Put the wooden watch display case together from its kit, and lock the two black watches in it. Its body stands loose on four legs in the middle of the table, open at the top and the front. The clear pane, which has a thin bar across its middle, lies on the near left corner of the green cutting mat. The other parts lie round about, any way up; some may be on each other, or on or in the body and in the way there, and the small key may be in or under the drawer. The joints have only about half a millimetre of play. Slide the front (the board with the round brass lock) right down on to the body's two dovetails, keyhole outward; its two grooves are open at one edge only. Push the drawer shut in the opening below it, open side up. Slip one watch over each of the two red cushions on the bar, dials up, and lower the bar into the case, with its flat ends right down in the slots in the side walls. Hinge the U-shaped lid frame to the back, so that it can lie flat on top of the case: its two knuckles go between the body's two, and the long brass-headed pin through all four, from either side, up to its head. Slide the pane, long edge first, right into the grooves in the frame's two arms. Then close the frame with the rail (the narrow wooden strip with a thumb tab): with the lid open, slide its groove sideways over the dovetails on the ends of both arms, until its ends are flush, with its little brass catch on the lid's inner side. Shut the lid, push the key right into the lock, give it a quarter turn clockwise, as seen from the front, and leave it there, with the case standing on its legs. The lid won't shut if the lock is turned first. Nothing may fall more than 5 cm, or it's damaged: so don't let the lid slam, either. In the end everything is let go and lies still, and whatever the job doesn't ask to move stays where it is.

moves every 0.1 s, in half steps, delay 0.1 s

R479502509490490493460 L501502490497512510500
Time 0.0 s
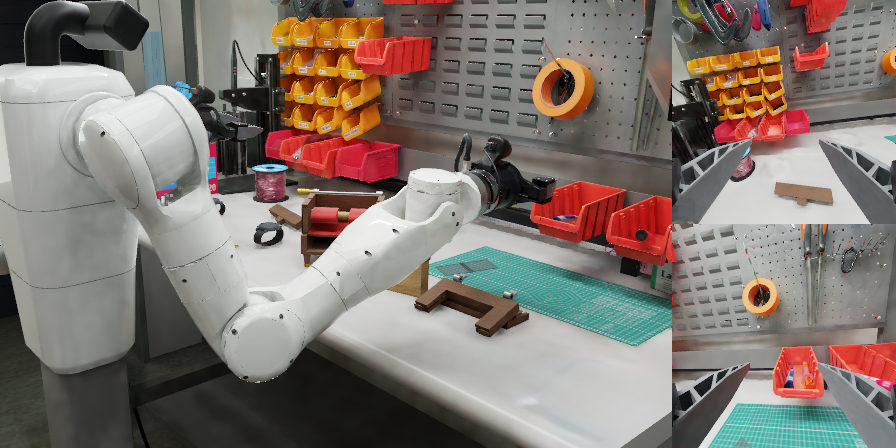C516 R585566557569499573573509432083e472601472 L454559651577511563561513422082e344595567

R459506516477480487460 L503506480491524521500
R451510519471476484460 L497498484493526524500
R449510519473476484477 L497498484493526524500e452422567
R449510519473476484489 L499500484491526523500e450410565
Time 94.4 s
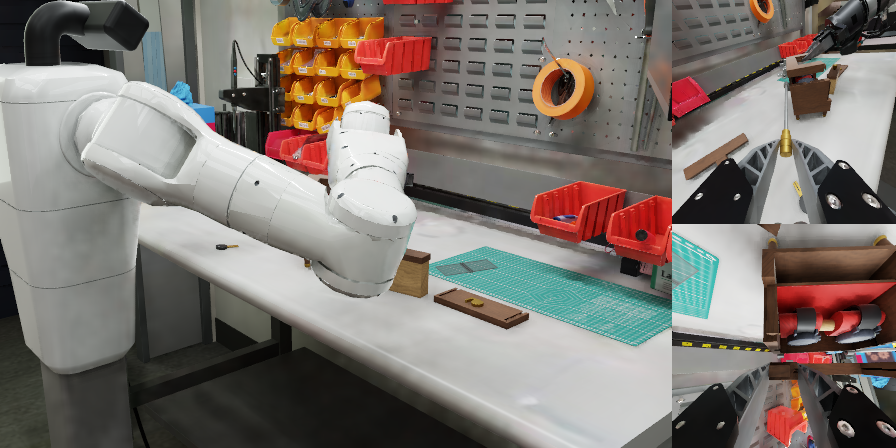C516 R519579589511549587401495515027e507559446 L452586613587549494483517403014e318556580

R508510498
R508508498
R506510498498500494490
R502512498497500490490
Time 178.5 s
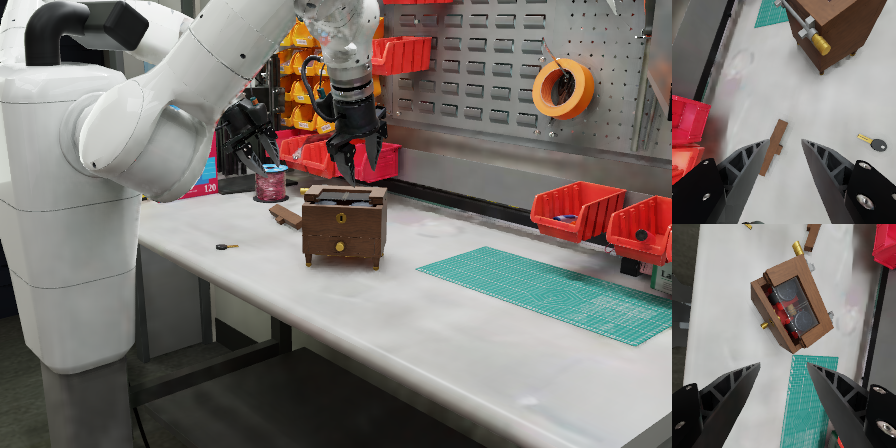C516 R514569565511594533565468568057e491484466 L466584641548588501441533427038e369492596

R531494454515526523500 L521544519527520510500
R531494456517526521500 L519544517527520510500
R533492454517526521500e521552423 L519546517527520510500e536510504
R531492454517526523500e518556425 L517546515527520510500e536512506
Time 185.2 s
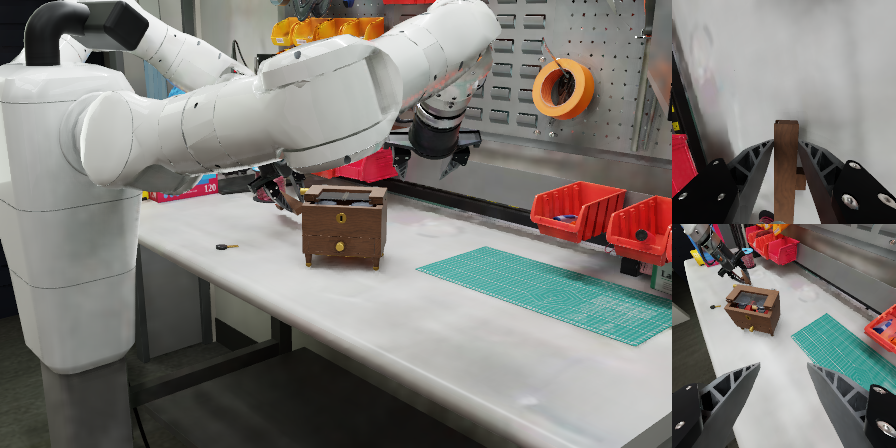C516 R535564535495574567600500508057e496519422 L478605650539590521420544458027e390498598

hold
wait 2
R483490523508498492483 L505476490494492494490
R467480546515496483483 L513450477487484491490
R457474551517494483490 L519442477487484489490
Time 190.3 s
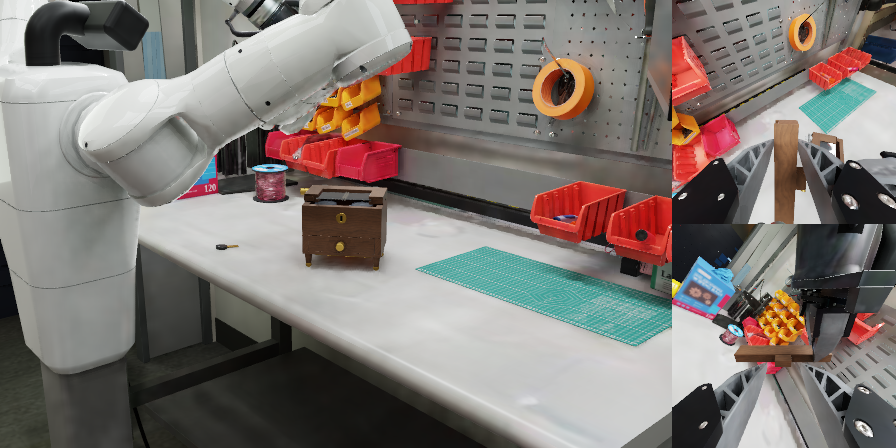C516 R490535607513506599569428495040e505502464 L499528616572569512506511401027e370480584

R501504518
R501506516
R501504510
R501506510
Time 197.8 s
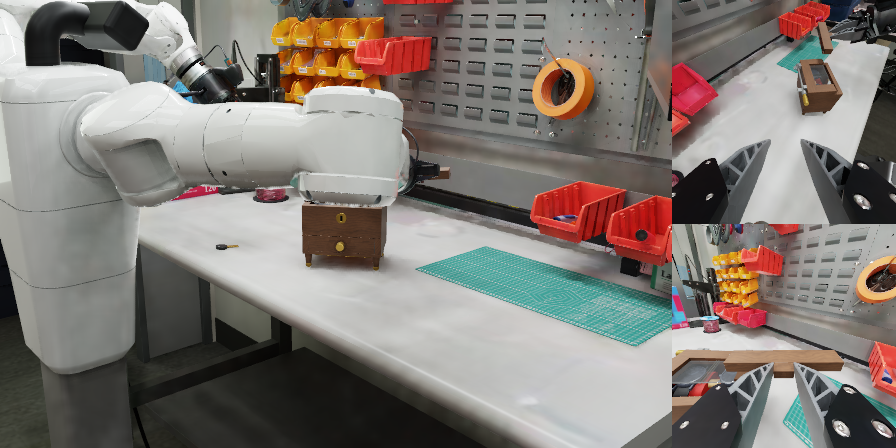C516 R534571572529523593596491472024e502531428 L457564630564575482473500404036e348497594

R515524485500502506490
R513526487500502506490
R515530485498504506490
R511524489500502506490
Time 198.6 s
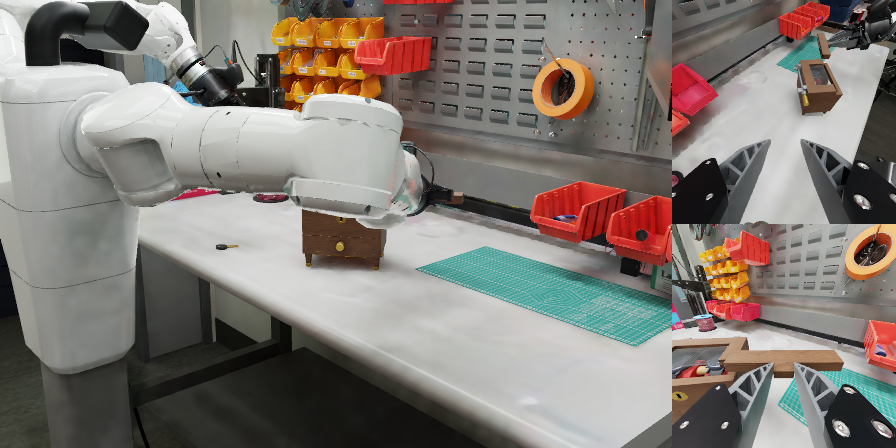C516 R538579568530525592595498470024e501533427 L457564630564574482473500404036e348497594

R508518492
R506512494
R504506496
hold
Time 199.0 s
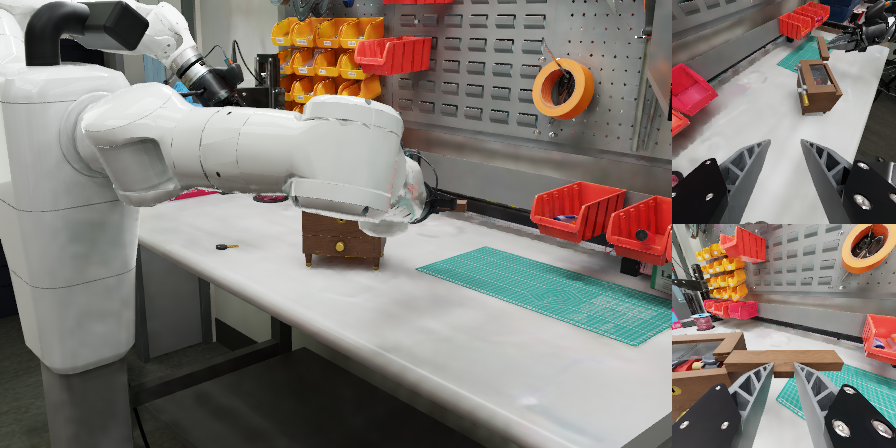C516 R540582567530525592595500469024e501533427 L457564630564574482473500404036e348497594

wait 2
R496500500
R492502502
R492502502
R490502503
R492504502
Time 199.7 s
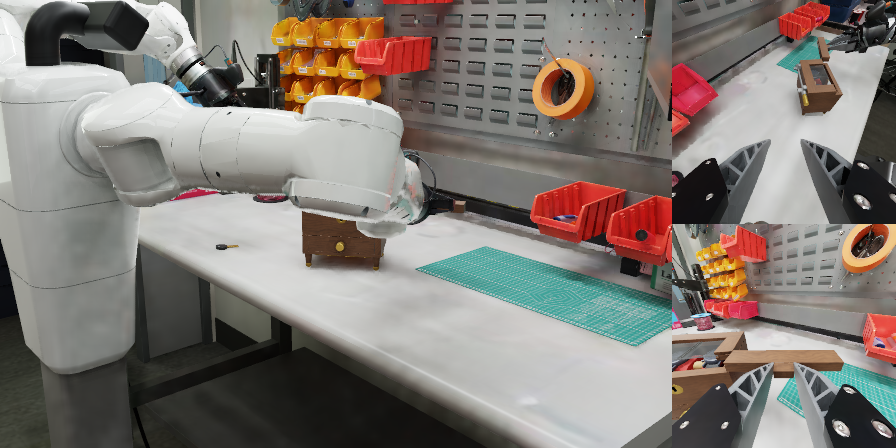C516 R539582567531525592595500468024e501533427 L457564630564574482473500404036e348497594

R494508502
R496508500
R496504500
R496502502
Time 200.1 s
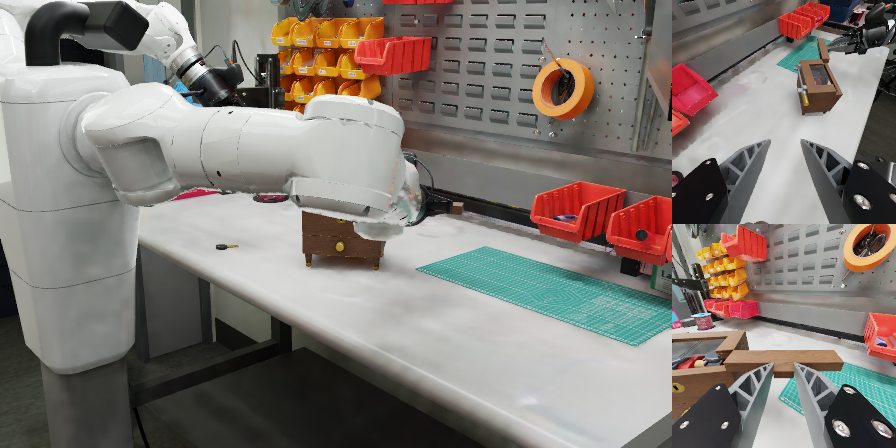C516 R538583567531525592595500468024e502533427 L457564630564574482473500404036e348497594

R496502504
R496502504
R498500504
R496500502500498502490
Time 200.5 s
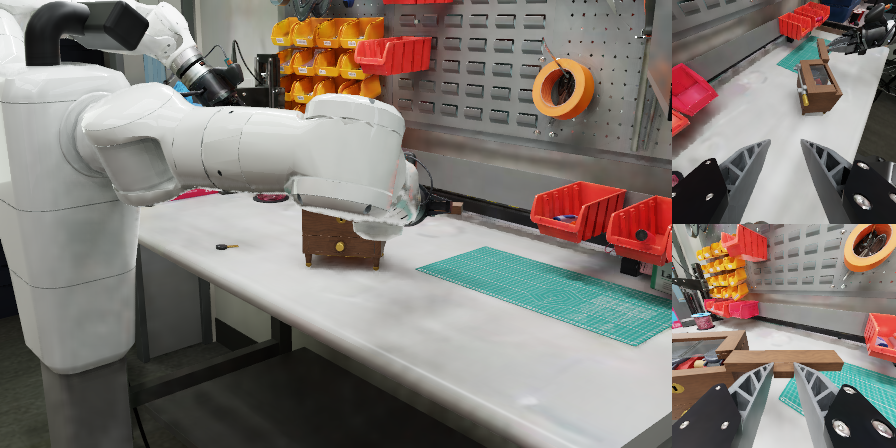C516 R538583567531525592595499468024e502533427 L457564630564574482473500404036e348497594

R496500500
R496500502500492502490
R496500506500490500490
R502500506500490500490
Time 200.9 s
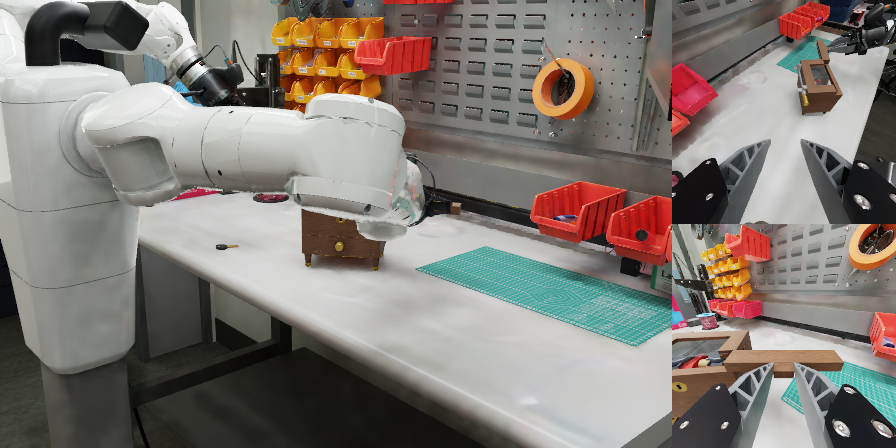C516 R537583568527525593596500472024e502533427 L457564630564574482473500404036e348497594

R502498508500490500490
R502498508500490500490
R499498510500490500490
R494498508500494500490
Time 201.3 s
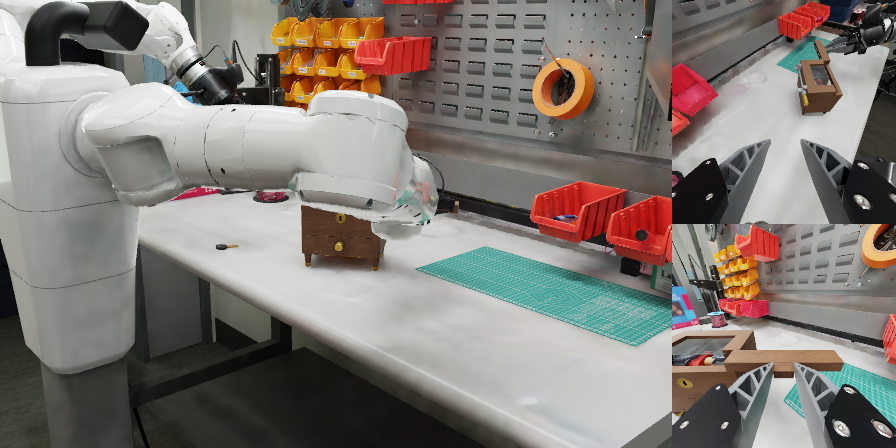C516 R537583569520525595598500479024e503532429 L457564630564574482473500404036e348497594

R490496507
R492498504
R494498502
R498498502
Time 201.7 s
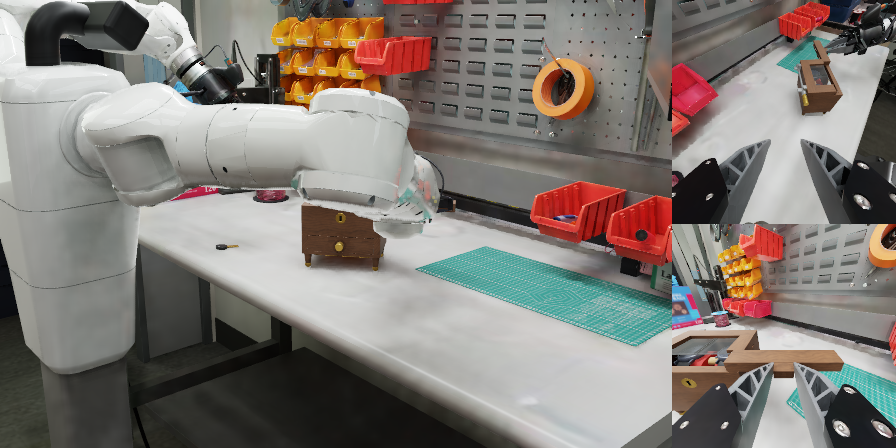C516 R536583570518526595598500481024e503532430 L457564630564574482473500404036e348497594

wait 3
R498492502494498500490
R496488502490498503490
R494484502490498503490
R494484502492500500490
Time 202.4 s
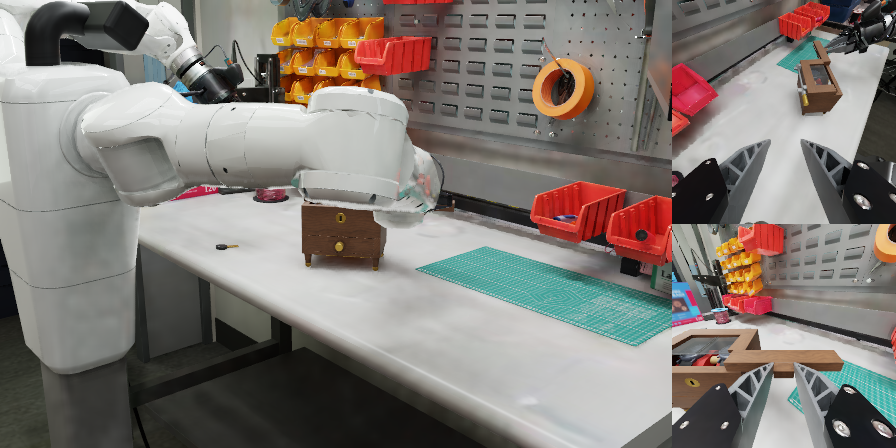C516 R535582570517531594598501482024e503531430 L457564630564574482473500404036e348497594

R494482504492500500490
R494484504492500500490
R494482504492500500490
R492484504490500503490
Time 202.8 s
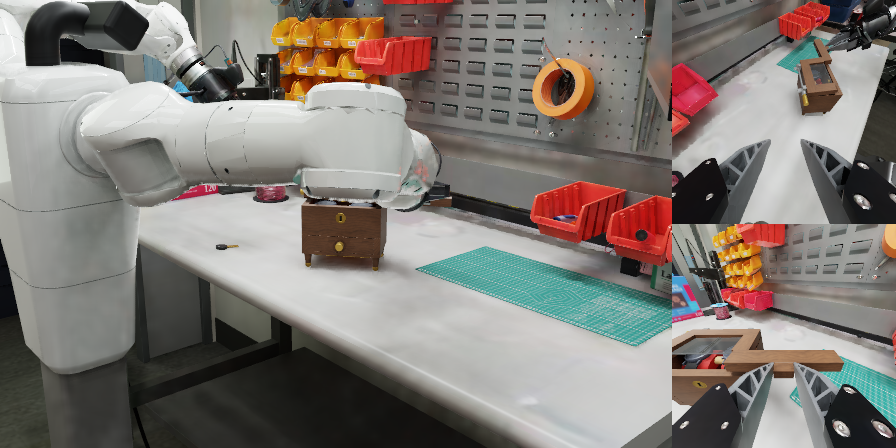C516 R534580571517537591598501482024e503530430 L457564630564574482473500404036e348497594

R494484504492500500490
R492484506494498500490
R492486506492500500490
R494486506492500500490
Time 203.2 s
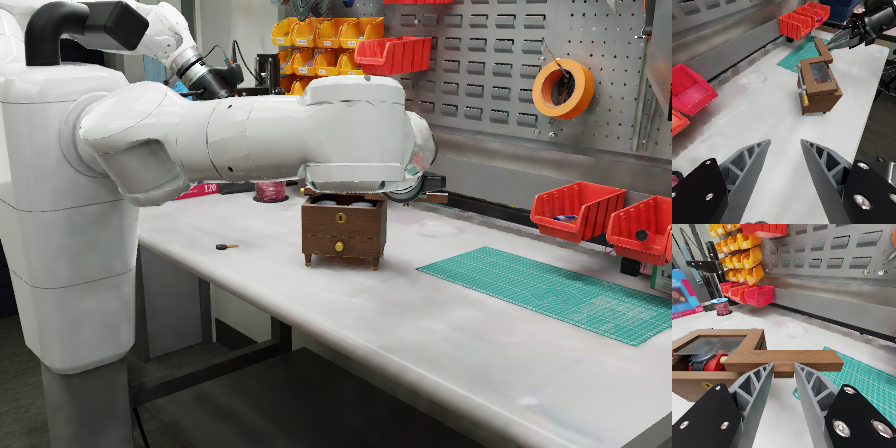C516 R532578572516544588598501482024e504527431 L457564630564574482473500404036e348497594

R494484506494500500490
R494486504492500500490
R494486504494500500490
R494486506494500500490
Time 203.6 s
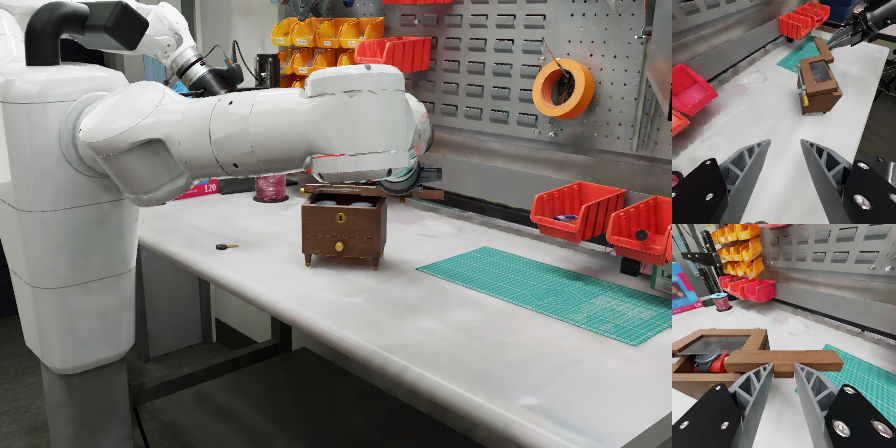C516 R530577572515549586598501482024e504525433 L457564630564574482473500404036e348497594

R494488504492500500490
R494486506494500500490
R496486506494500500490
R494488506492500500490
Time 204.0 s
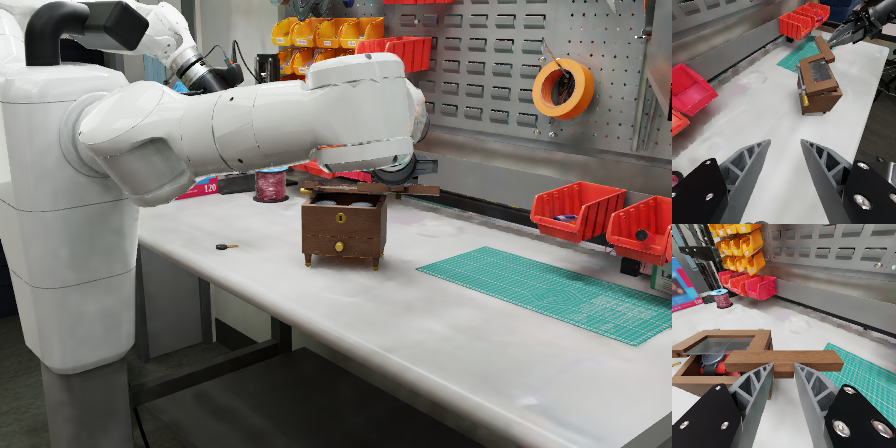C516 R528575573515554583598501482024e505522436 L457564630564574482473500404036e348497594

R494488506494500500490
R494488506494500500490
R492490504492500500490
R492488506494500500490
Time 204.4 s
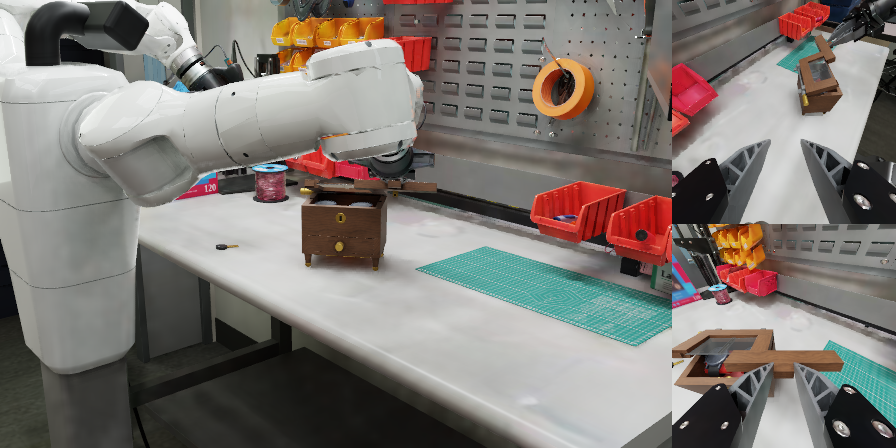C516 R527574574514558580598501482024e506520438 L457564630564574482473500404036e348497594

R492492504
R490494503
R488498503
R486496503
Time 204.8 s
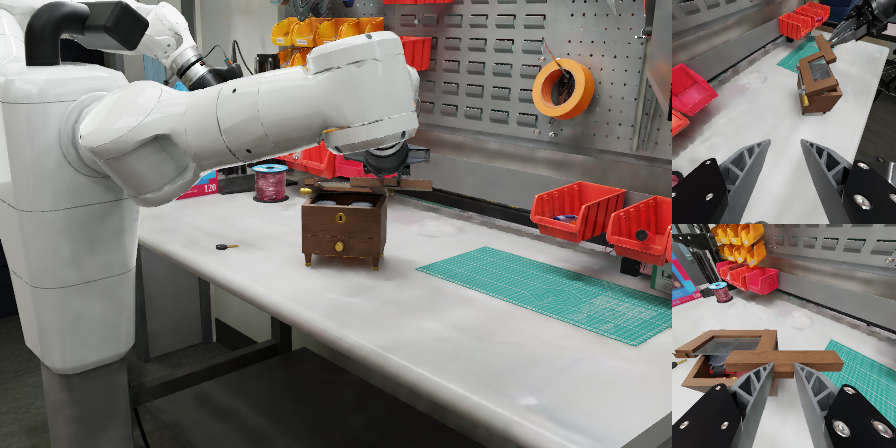C516 R525573575514560579598501482024e506518440 L457564630564574482473500404036e348497594

R488496503
R488496503
R488496505
R486496505
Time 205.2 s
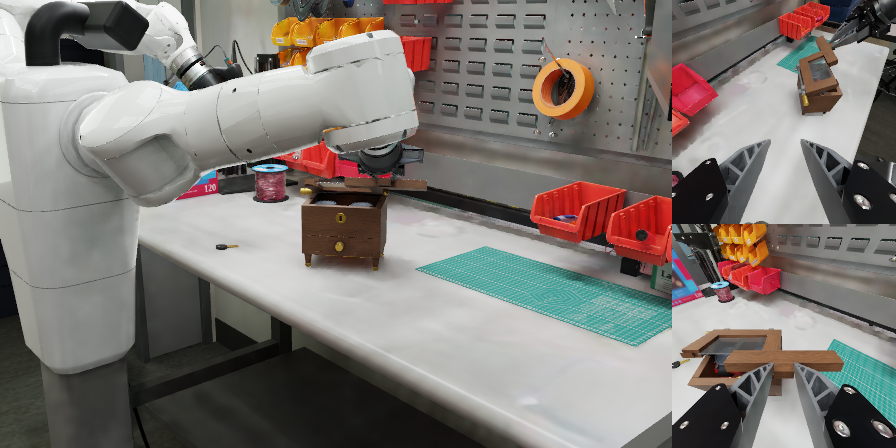C516 R522573576514560579598501482024e506518440 L457564630564574482473500404036e348497594

R488496503
R488496503e502508500
R486496505
R486500503
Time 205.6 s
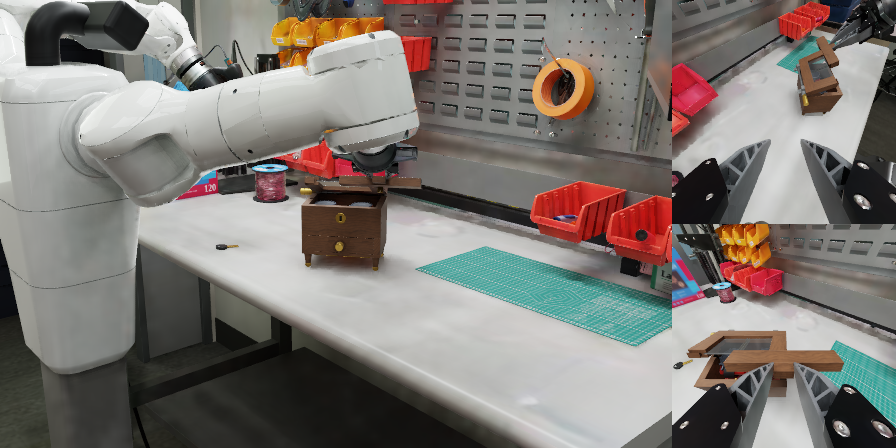C516 R520572576515560579598500482024e506518440 L457564630564574482473500404036e348497594

R486502501
R486500503
R488498503
R488498503
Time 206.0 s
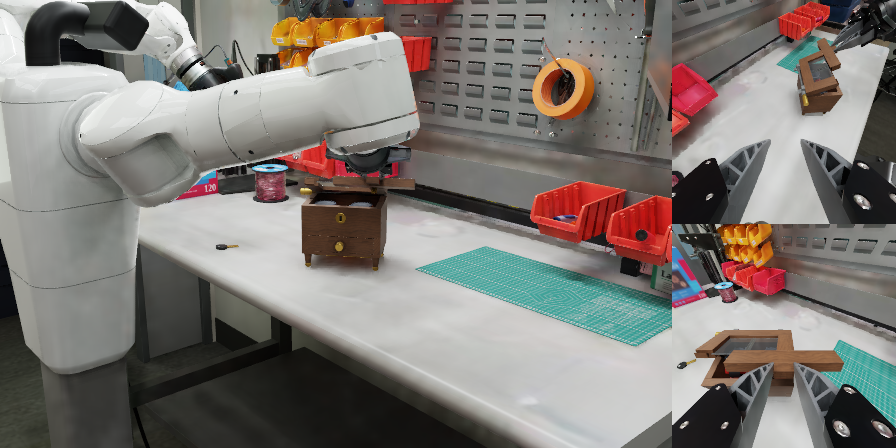C516 R517572577514560579598500482024e506519441 L457564630564574482473500404036e348497594

R486498503
R486498503
R488498503
R488498505
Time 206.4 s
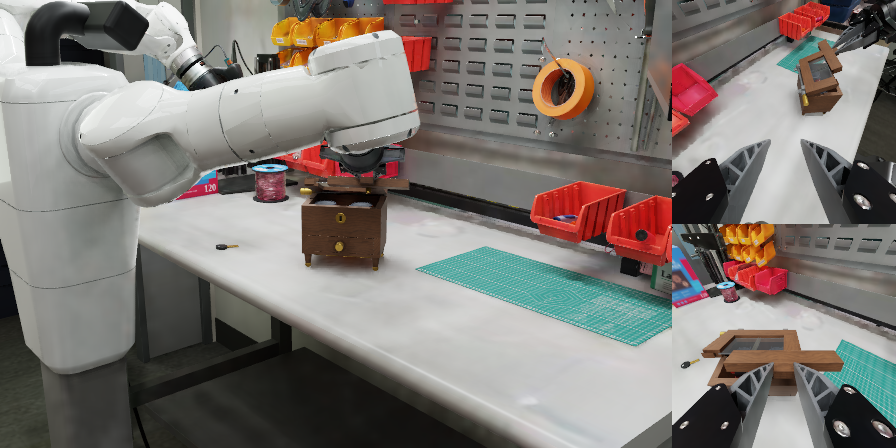C516 R515573577514560579598501482024e506518441 L457564630564574482473500404036e348497594

R488498505
R488498503
R486498503
R486498503
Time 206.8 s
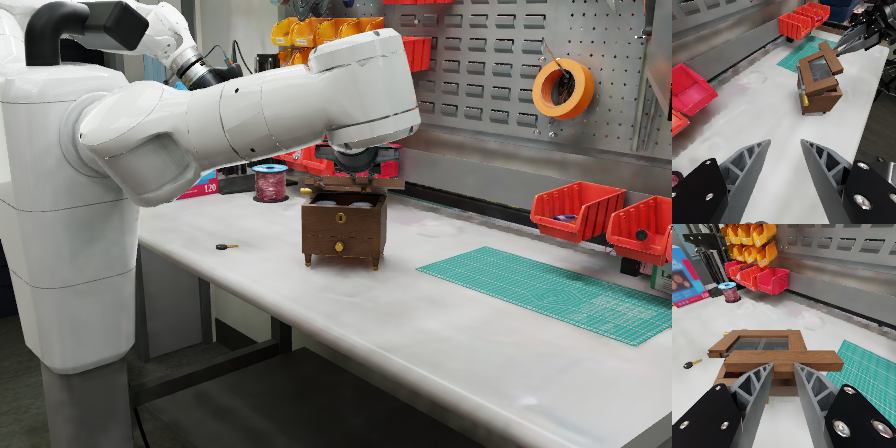C516 R512573578514560579598501482024e507518442 L457564630564574482473500404036e348497594

R494498502
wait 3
R498498500
R494500500
R490502501
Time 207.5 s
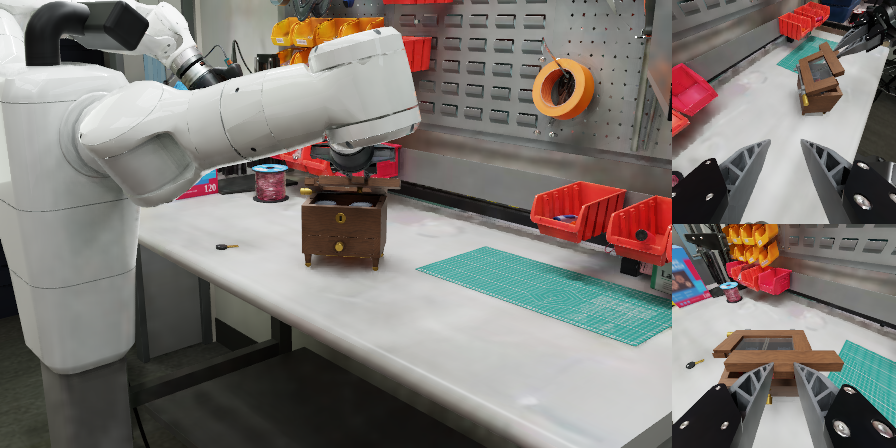C516 R511572578514560579598501482024e507517442 L457564630564574482473500404036e348497594

R490502501
R490500501
R490500503
R490500503500502498490
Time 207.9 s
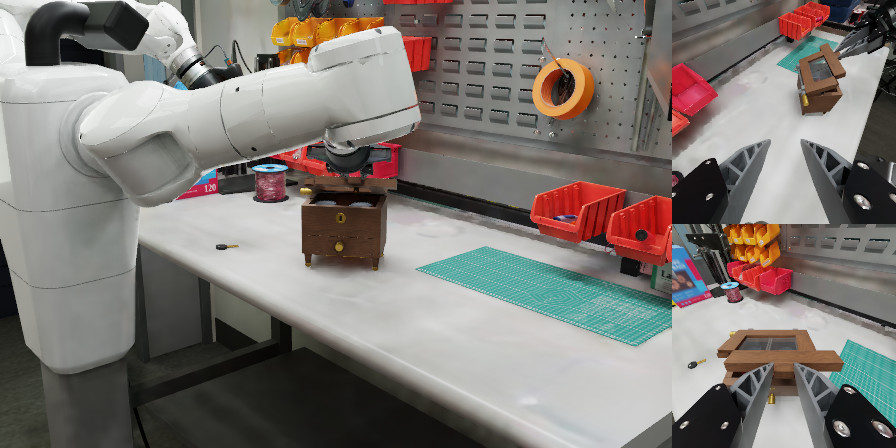C516 R509573578514560579598501482024e507517443 L457564630564574482473500404036e348497594

R492500502
R492500502
R494500500
R492500500
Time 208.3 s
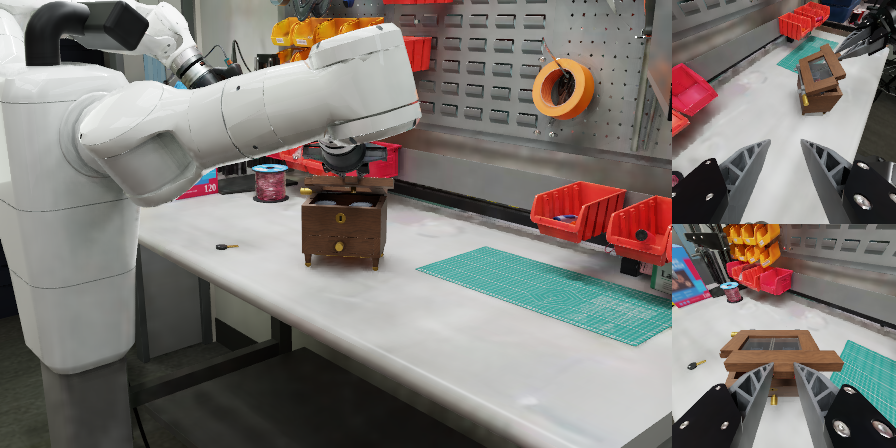C516 R507573579516560579598500481024e507517444 L457564630564574482473500404036e348497594

R490500501
R490500503
R490500503
R488500503
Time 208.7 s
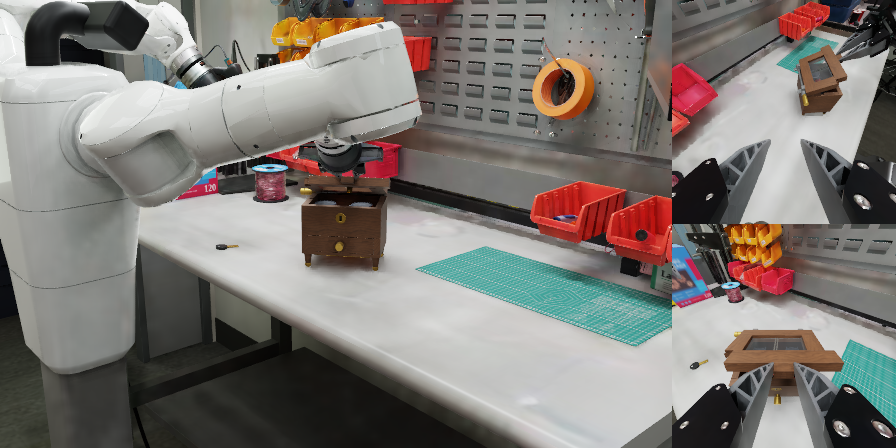C516 R506573579516560579598500481024e507516444 L457564630564574482473500404036e348497594

R486500503
R484500503
R484500503
R490500501
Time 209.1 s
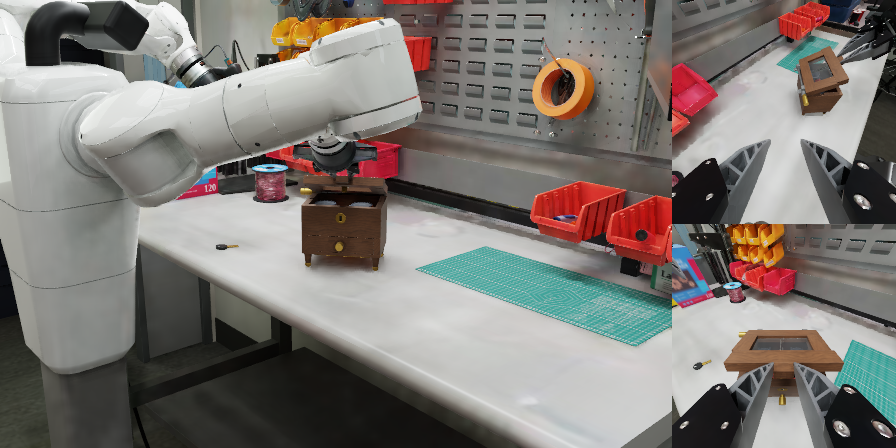C516 R503573579516560579598500481024e507516445 L457564630564574482473500404036e348497594

hold
hold
hold
R500512494512500497490
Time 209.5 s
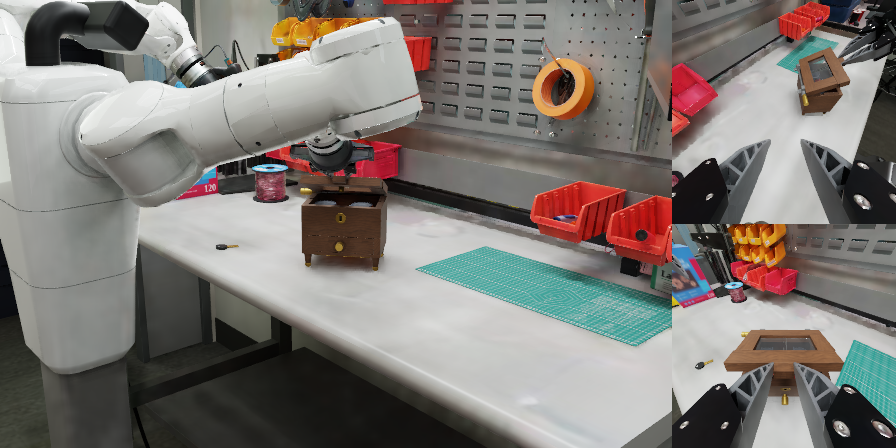C516 R502573579515560579598500481024e507516445 L457564630564574482473500404036e348497594

R495522490524500495490
R493538484526500496490
R493536486524500499490
R493530488514500499490
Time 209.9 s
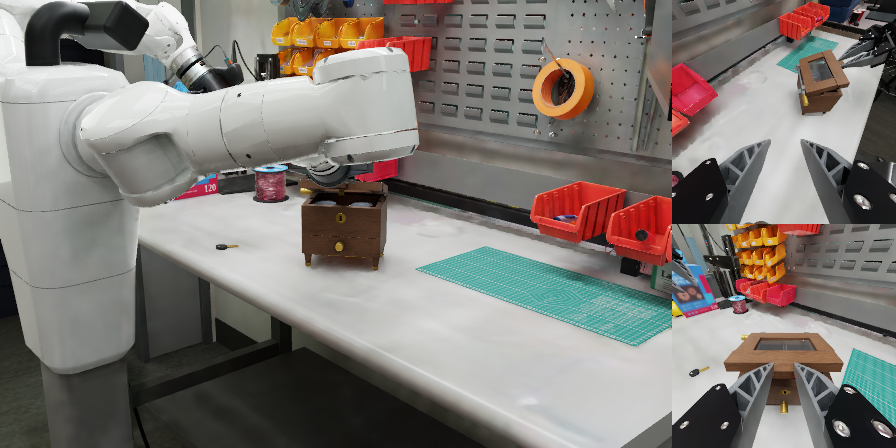C516 R502575579518544588598499481024e507523440 L457564630564574482473500404036e348497594

R495526490510500499490
R498520494512500499490
R498526492512500499490
R498522494512500499490
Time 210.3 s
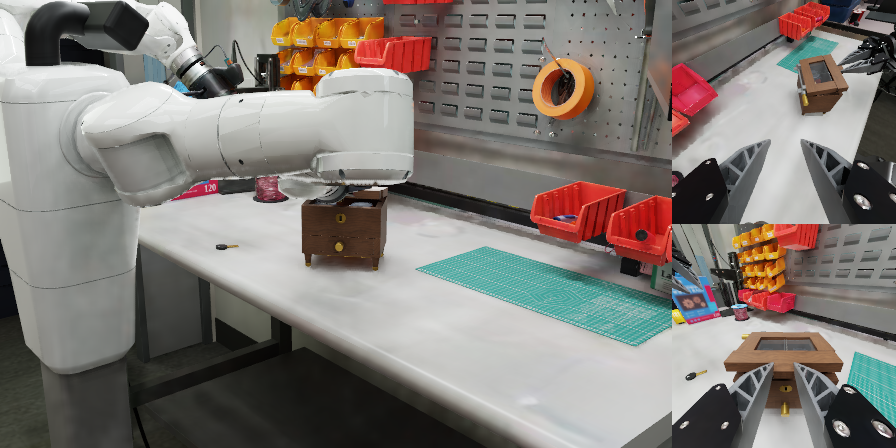C516 R502579577518535592598499481024e506528437 L457564630564574482473500404036e348497594

R498524494510500499490
R500522494510500499490
R502518496
R502512496
